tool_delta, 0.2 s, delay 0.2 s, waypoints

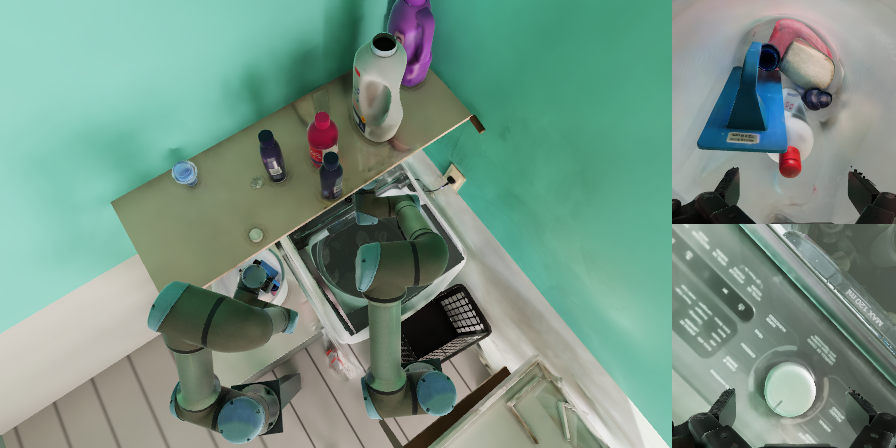R 43 1435 644, -20 93 30, -25 25 -94, 88. L -353 1474 275, -30 94 16, -46 0 -89, 88. Camera 1750, 0 95 32, 100 0 0

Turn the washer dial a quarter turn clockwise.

R495502503499501499501 L500500500500500500500
